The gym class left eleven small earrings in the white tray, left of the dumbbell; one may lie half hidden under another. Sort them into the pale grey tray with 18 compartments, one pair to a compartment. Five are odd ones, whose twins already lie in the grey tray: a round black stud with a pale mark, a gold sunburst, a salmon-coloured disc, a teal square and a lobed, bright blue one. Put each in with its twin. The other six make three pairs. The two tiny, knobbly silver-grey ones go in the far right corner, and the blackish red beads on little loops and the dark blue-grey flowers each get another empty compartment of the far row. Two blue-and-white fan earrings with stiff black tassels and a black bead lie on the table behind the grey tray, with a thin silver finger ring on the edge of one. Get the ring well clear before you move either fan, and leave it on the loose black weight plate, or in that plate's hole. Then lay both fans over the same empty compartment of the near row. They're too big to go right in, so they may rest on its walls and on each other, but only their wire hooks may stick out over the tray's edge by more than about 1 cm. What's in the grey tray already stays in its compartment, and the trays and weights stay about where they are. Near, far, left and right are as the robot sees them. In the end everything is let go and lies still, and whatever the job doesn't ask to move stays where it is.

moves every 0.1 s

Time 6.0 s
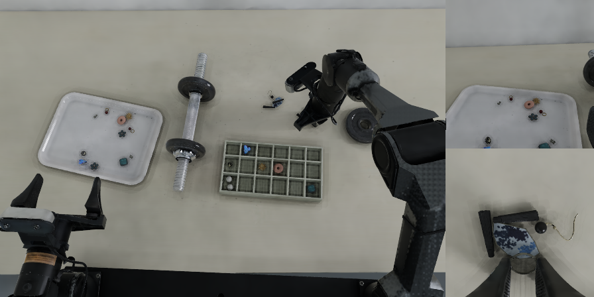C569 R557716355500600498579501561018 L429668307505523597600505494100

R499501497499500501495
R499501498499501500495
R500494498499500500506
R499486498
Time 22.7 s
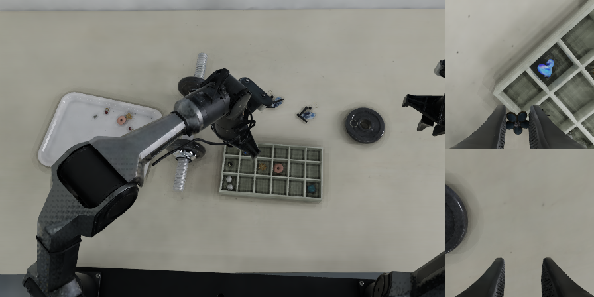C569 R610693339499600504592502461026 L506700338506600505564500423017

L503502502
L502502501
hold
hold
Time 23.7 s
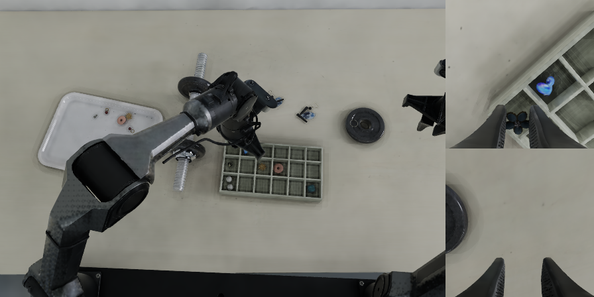C569 R610693339499600504592502461026 L509706339504600504564500423017

L500516497497500502500
L499512498
L499506497
L499504498
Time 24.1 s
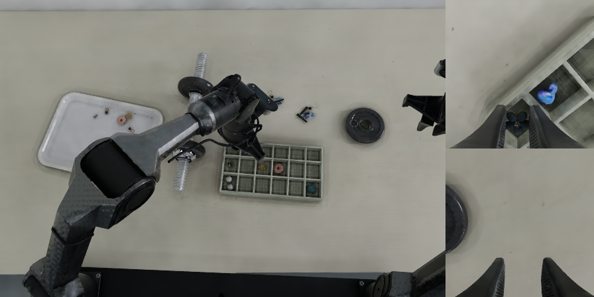C569 R610693339499600504592502461026 L509709339503600503564500423017

L499503497
L498502497
L498502497499500501514
L498502497499500501506
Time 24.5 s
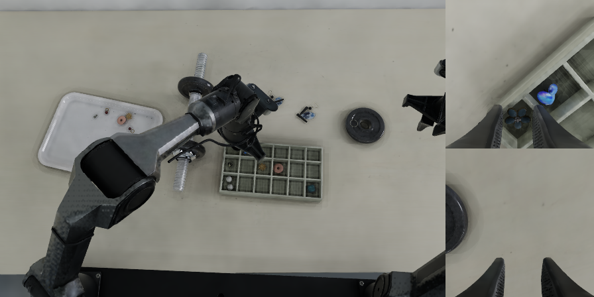C569 R610693339499600504592502461026 L509709339503600503564500423022

L498502497
L499502498
hold
hold
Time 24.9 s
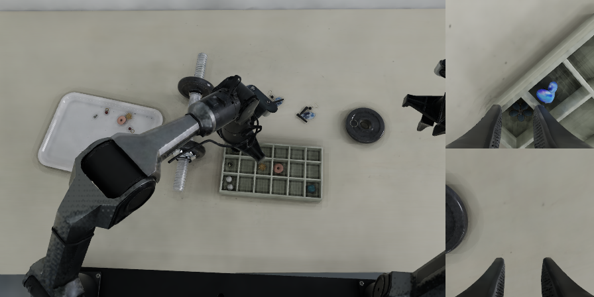C569 R610693339499600504592502461026 L508709339503600502564500423023

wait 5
L500490500
L500480500
L493463502503502497500
L486449504507503494500
L465445510508504494500
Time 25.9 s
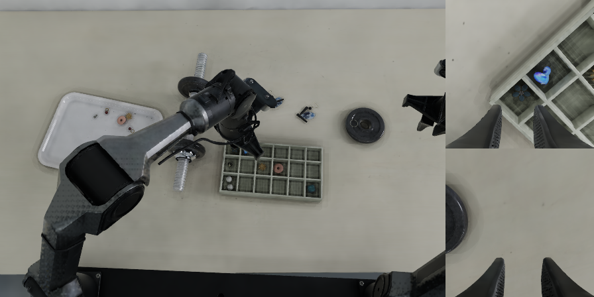C569 R610693339499600504592502461026 L506699338506600505563501422023

L446450515507504496500
L431466519505503499505
L424478520503502501505
L422491519500502503506
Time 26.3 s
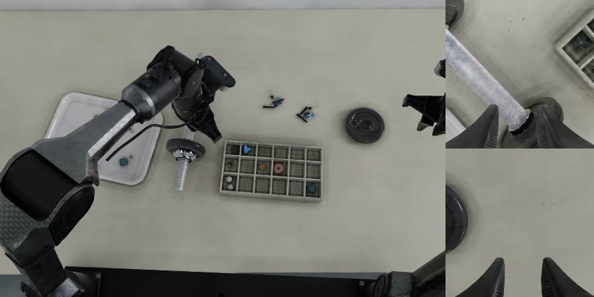C569 R610693339499600504592502461026 L488688344507599509561503421027

L422499519499502503500
L423508517496502504500
L424514516495502504500
L430522514494501503500
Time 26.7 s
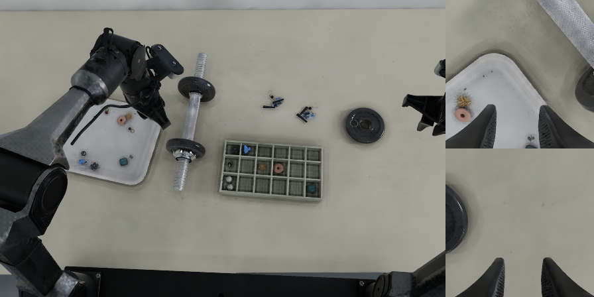C569 R610693339499600504592502461026 L459690352502600506561504421030

L434529512492500502500
L446532509493499501500
L456531508495498500500
L471524507
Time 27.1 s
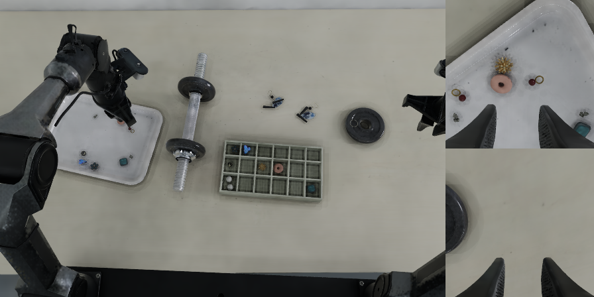C569 R610693339499600504592502461026 L442699354500600498563499423030

L481519506
L490511503
L495505502
L499502501
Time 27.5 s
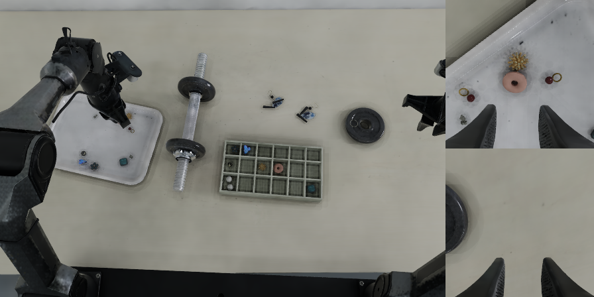C569 R610693339499600504592502461026 L438704355500600498563498422030

hold
hold
hold
hold
hold
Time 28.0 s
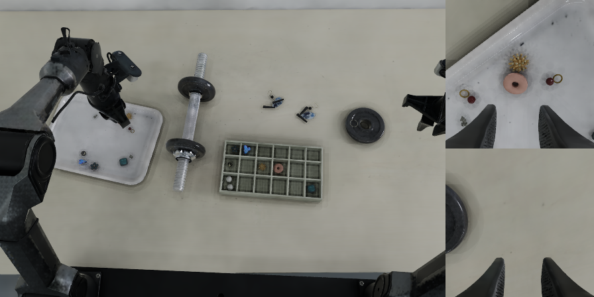C569 R610693339499600504592502461026 L438704356500600498563498422030

hold
hold
hold
L499505500500494500500
L499510500499489500500
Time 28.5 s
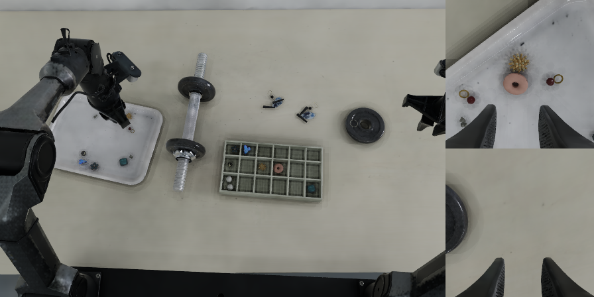C569 R610693339499600504592502461026 L437705356501600498564498423030

L500514500499485500500
L500514500500484500500
L500519500500489500500
L500523500500493500500
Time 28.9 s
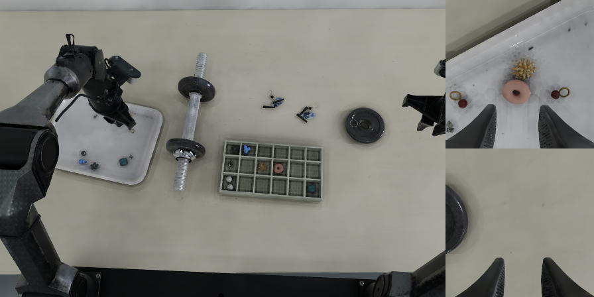C569 R610693339499600504592502461026 L437710355501600497574498433030

L500522501500497500500
L500519501
L500511501
L500506501
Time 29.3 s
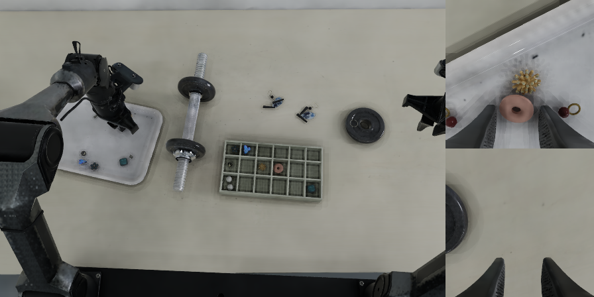C569 R610693339499600504592502461026 L437716355501600497574497433030

L500503501
L500503501
L500503501
L500503501
L500503501501498500495
L500503501501499500495
L501502500500499500492
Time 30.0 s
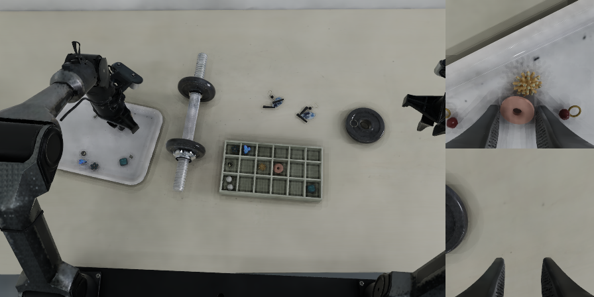C569 R610693339499600504592502461026 L437716356501600498575498434025

L500502500500500501492
L500502499500500501492
L499502499500500501492
L499502499500500500495
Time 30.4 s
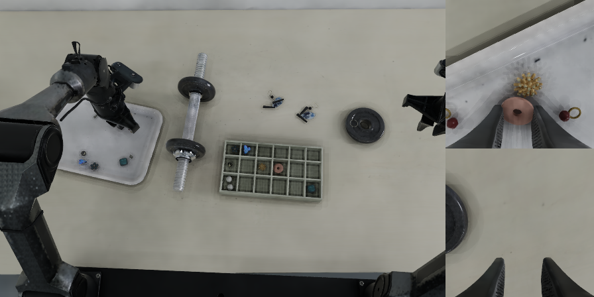C569 R610693339499600504592502461026 L437716356501600498576498435020

L499502499499500500495
L499495499499500501506
L500487499
L499471499
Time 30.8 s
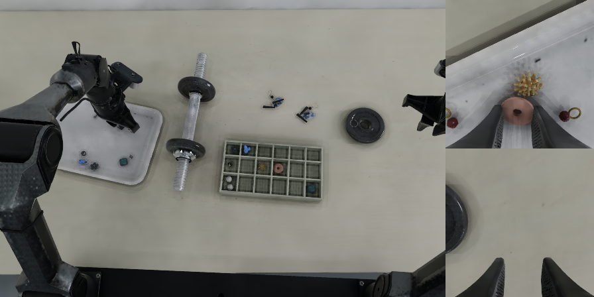C569 R610693339499600504592502461026 L437715356501600498576498435020

L499456500
L499459501
L499470501
L499482500
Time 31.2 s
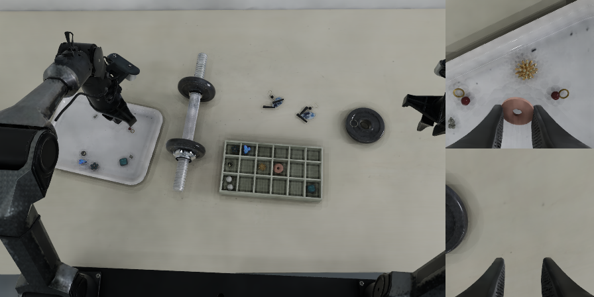C569 R610693339499600504592502461026 L437708356501600498576498435020

L499487499
L499487500
L499487500
L500489501
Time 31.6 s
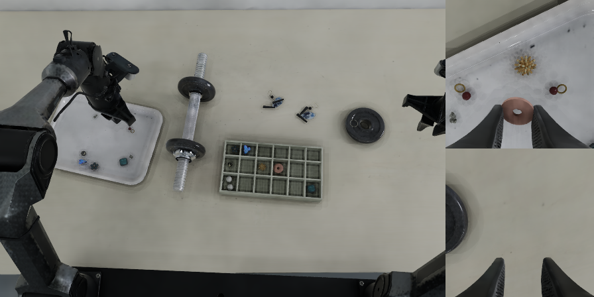C569 R610693339499600504592502461026 L437706356501600497576498435020

L500493501
L500497500
hold
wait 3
L505492498501501499500
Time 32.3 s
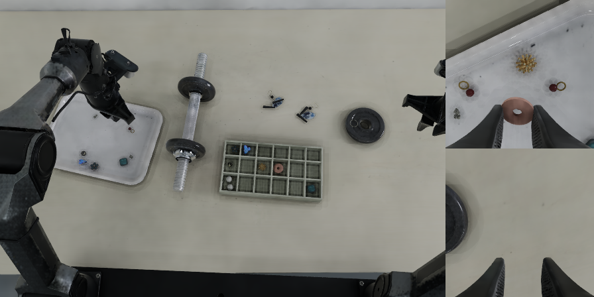C569 R610693339499600504592502461026 L437705356501600498576498435021

L511484497
L527473491502504499500
L541467486503505499500
L556466481505507499500
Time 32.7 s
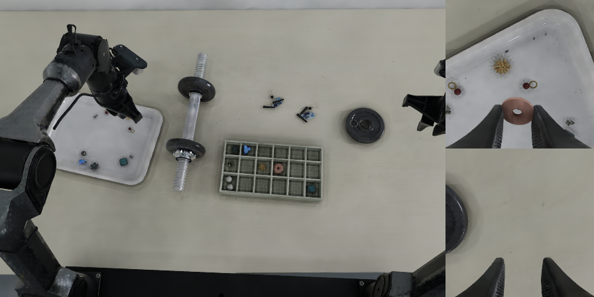C569 R610693339499600504592502461026 L443697354501600501574500433021

L565470477505507498500
L570478474504507497500
L571485473503506497500
L571490472503505497500
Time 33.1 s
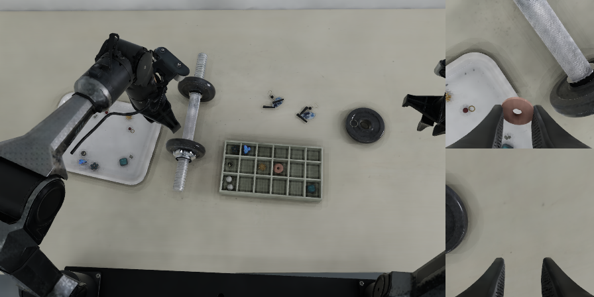C569 R610693339499600504592502461026 L469687346505600507567502426021

L572494472502504497500
L573496474502504496500
L574499476502503496500
L574506476500502496500
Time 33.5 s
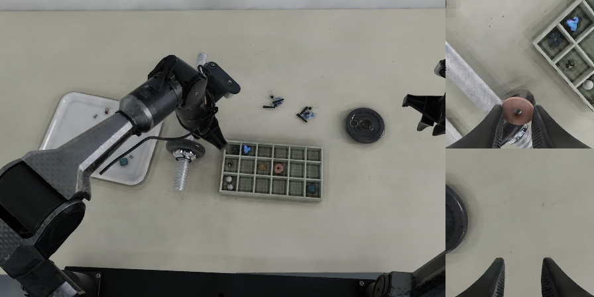C569 R610693339499600504592502461026 L494684336510599510563502423021

L573511475499501497500
L572517475499501497500
L572522475499501497500
L567531477
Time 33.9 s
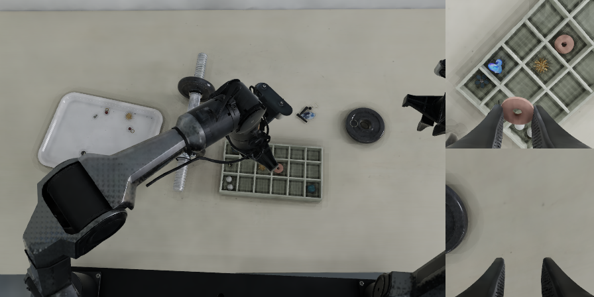C569 R610693339499600504592502461026 L517689327512599508562499421021

L562537479498500498500
L547540486
L534541491499499499500
L520533497
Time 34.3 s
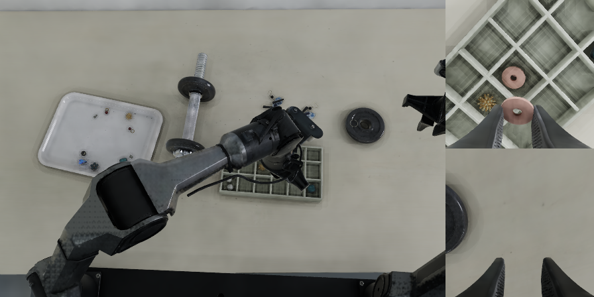C569 R610693339499600504592502461026 L531702322512599506562498421021

L512526500500498499500
L507519501
L505515501
L504511500
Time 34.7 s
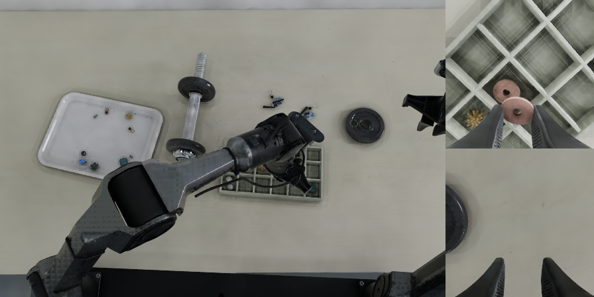C569 R610693339499600504592502461026 L533706322513599507563497422021

L502509499
L502508499
L502507499
L502507499500501500514
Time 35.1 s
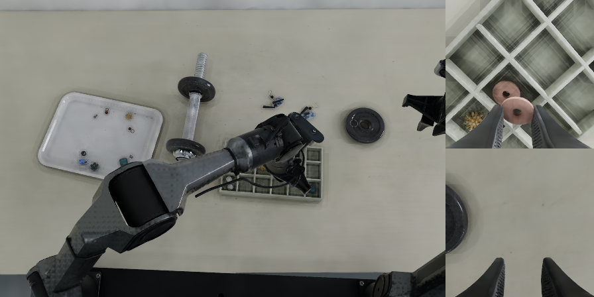C569 R610693339499600504592502461026 L533707322513599507563497423021

L502507499500501500506
L501506499
L501504499
L500501500
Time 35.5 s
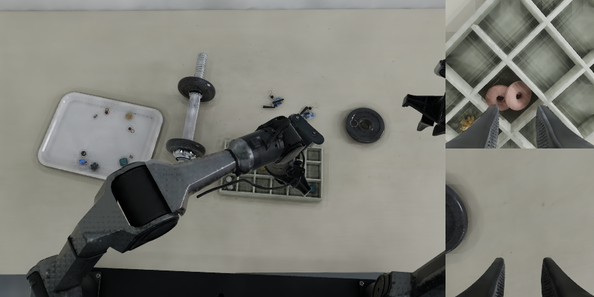C569 R610693339499600504592502461026 L533708322513599507563497422027

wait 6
L500491500
L500482500
L492465501501504499500
L485450501503507498500
